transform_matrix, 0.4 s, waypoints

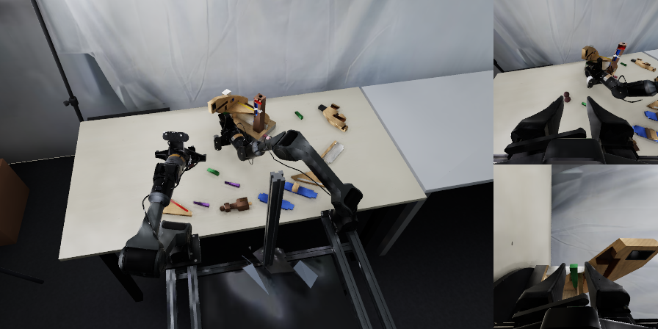R 523 71 113, 95 33 1, -3 6 100, 32. L 245 226 264, 84 -22 -50, -27 -96 -2, 37. Camera -560 166 1146, 62 -12 -78, -18 -98 0
right matrix: -0.325 -0.032 0.945 0.523 0.943 0.060 0.327 0.071 -0.067 0.998 0.011 0.113; gripper: 0.032
left matrix: 0.481 -0.266 0.835 0.245 -0.149 -0.964 -0.221 0.226 0.864 -0.018 -0.503 0.264; gripper: 0.037

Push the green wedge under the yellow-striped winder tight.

right matrix: -0.267 -0.062 0.962 0.536 0.960 0.070 0.271 0.067 -0.084 0.996 0.041 0.112; gripper: 0.026
left matrix: 0.499 -0.263 0.826 0.244 -0.152 -0.965 -0.216 0.227 0.853 -0.018 -0.521 0.258
